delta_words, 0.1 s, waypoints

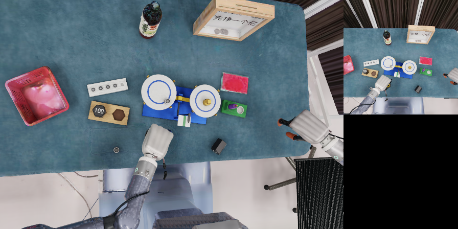R 621 743 -9, -18 97 -18, -71 0 70, 36, tips -14 94 125, -27 130 139, -29 76 89, -43 78 74, -58 79 61. L 171 829 -58, 33 93 -19, 50 0 87, 40, tips 7 92 124, 26 125 144, 23 80 76, 40 82 68, 57 81 60. Camera 894, 25 97 5, 97 -25 0

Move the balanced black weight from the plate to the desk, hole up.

R right 0 tipaway 0 open 3t500501498i500500500 L right 6 down 23 near 6 tipaway 0 close 40t500500500i500500500
